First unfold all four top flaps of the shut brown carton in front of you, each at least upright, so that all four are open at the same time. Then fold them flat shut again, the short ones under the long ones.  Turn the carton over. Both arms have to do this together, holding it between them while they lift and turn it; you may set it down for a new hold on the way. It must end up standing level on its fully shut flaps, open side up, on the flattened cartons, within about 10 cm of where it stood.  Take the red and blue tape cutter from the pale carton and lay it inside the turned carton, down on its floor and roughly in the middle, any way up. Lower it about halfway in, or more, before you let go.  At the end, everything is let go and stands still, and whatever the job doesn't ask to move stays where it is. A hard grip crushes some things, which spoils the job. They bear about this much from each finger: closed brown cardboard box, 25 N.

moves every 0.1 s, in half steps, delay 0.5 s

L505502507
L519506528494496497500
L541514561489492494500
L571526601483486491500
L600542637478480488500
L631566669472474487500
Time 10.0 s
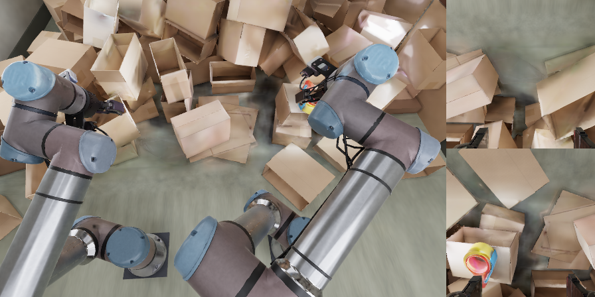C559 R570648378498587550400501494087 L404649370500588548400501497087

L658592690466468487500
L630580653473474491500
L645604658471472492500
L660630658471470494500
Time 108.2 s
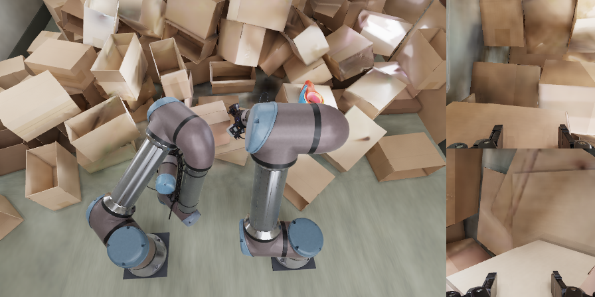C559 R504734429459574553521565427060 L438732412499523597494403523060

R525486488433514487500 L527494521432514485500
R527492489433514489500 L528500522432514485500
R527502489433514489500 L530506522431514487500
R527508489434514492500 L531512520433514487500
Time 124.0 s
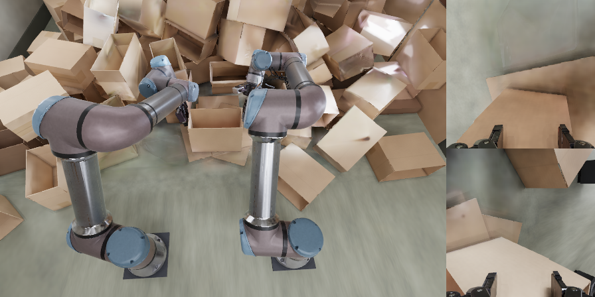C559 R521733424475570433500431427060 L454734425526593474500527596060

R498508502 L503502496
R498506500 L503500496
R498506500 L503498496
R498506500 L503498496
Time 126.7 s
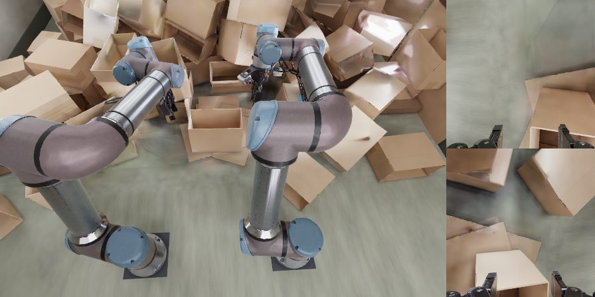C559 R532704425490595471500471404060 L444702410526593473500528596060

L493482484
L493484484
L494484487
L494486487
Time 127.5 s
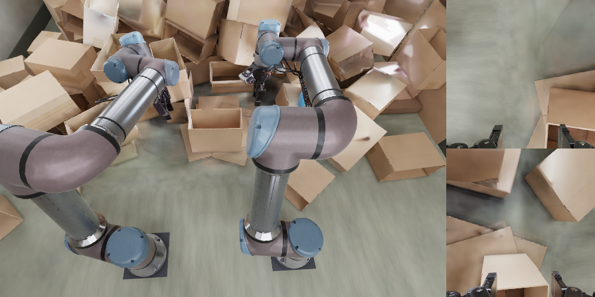C559 R533700426493597477501477403060 L442695404526593473500528596060

L496488489
L496488489
L496488489
L496490489
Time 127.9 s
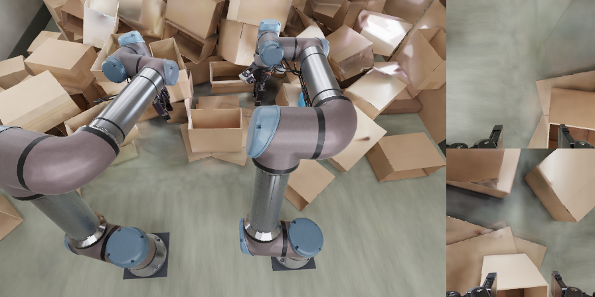C559 R534700426492597477501477403060 L442694403526593473500528596060

L496490489
L496490489
L496490491
L496490491
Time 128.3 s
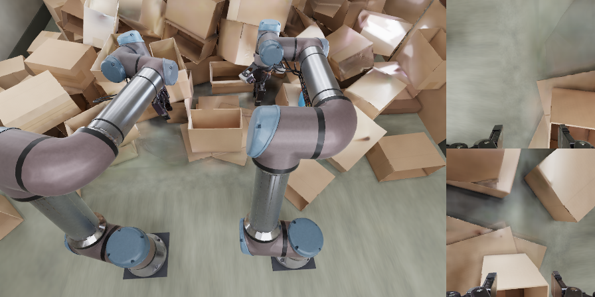C559 R534700426492597477501477403060 L442693403526593473500528596060

L495492493
L495494493
L497494495
L497494495
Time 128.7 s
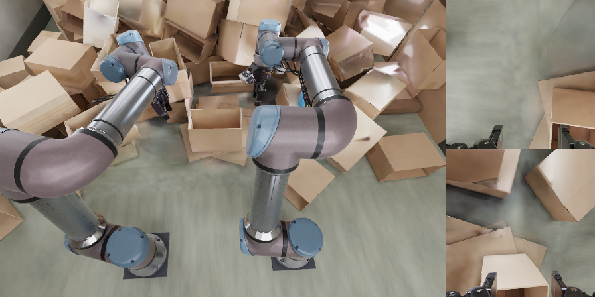C559 R534700426492597477501477403060 L441692402526593473500528596060

L497496495
L499496496
hold
hold
hold
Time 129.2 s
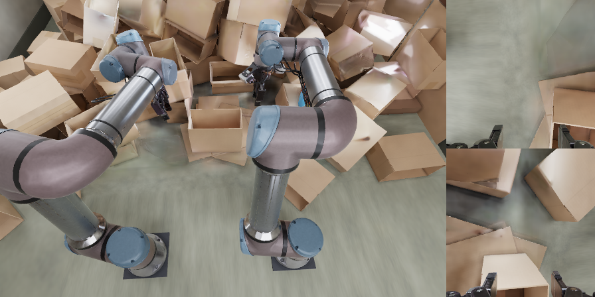C559 R533700426492597477501477403060 L441692402526593473500528596060

hold
hold
R535490511504502499500
R620462533514504499500
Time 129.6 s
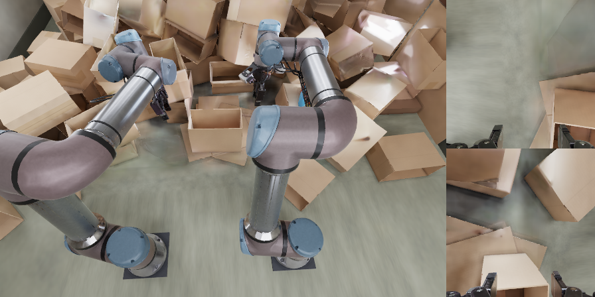C559 R533700426492597477501477403060 L441691401526593473500528596060

R735424550527508495500
R719428545527506495500
R793400541534508490500
R725422524526506491500
R757410510527508487500
R691432501520506490500
R674436494516506489500
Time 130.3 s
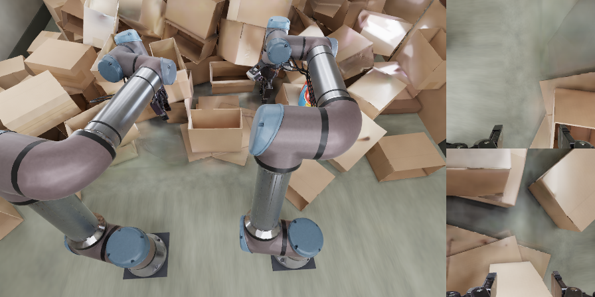C559 R545697429493598481499481402060 L441691401526593473500528596060

R617456494512504492500
R576470496507502493500
R543482498
R523490498
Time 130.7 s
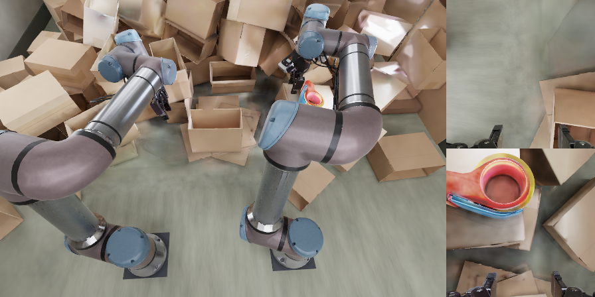C559 R575687433496600494496493400060 L441691401526593473500528596060

R512494500
R506494499
R504496501
hold
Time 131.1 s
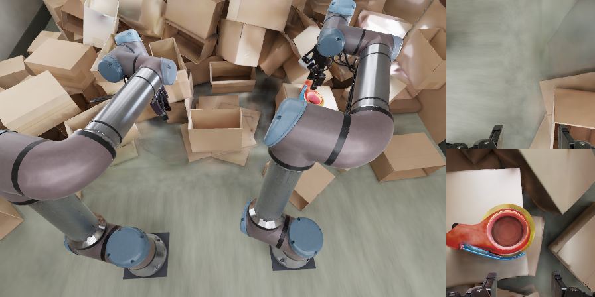C559 R591682432499600499494499400060 L441691401526593473500528596060

hold
hold
hold
hold
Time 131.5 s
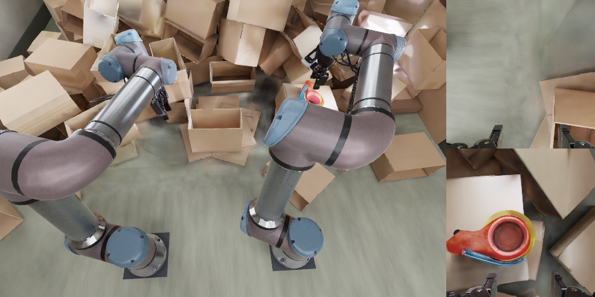C559 R593681432500600500494500400060 L441691401526593473500528596060

hold
R507516497500496502500
R527548495500482502500
R555590488500468502500
R579626478500454500500
R587642472500448500500
R577628470500454500500
R553592475500466500500
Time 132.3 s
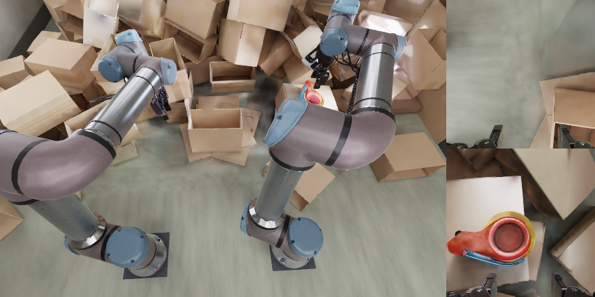C559 R594680432500600500494500400060 L441691401526593473500528596060

R534560484500480500500
R518534491500490500500
R509518496
R505510497
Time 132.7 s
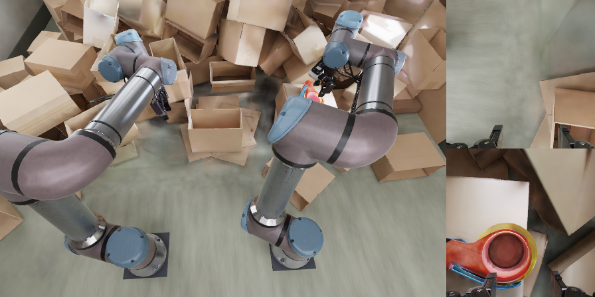C559 R600690431500600500508500400060 L441691401526593473500528596060

R502508498
R500506498
hold
hold
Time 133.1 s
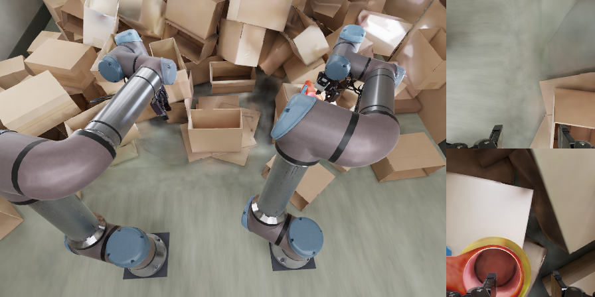C559 R607701428500600501521500402060 L441691401526593473500528596060

hold
hold
hold
R500506500
